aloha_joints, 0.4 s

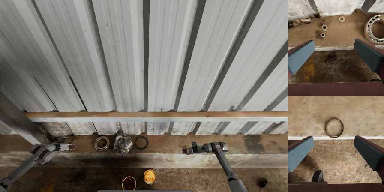R joints 103 -82 -97 -69 7 63 5, 514 -322 65, 33 -1 -94, -1 -100 1, 78. L joints -77 -61 109 -97 -11 50 -26, 532 521 120, 46 1 -89, -1 -100 -1, 78. Torso joints 387. Base. Camera 113 -1 1039, 70 1 -71, 0 -100 -1
[-1.339, -1.056, 1.900, -1.697, -0.184, 0.871, -0.451, 1.00, 1.804, -1.432, -1.699, -1.212, 0.124, 1.099, 0.090, 1.00, 0.387, 0.000, 0.000, 0.000]

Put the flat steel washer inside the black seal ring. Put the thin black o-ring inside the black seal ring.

[-1.339, -1.056, 1.900, -1.697, -0.184, 0.871, -0.451, 1.00, 1.958, -1.443, -1.703, -0.966, 0.158, 1.131, 0.044, 1.00, 0.387, 0.000, 0.000, 0.000]
